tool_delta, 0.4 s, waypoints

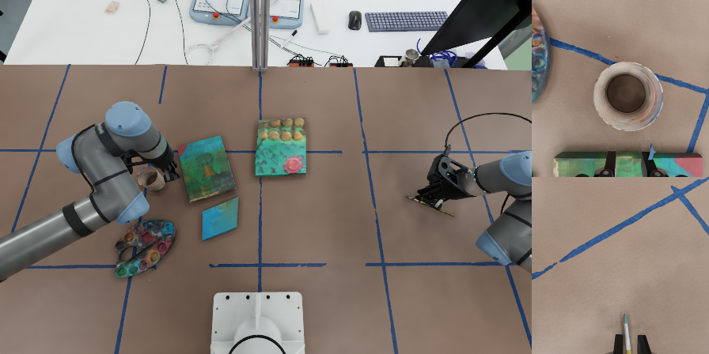R 535 782 223, -14 99 8, 53 1 85, 18. L -287 767 297, 0 100 1, -31 -1 95, 32. Camera 829, 2 94 34, 100 -2 0

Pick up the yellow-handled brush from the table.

R457502492501501485500 L500500500500500500501
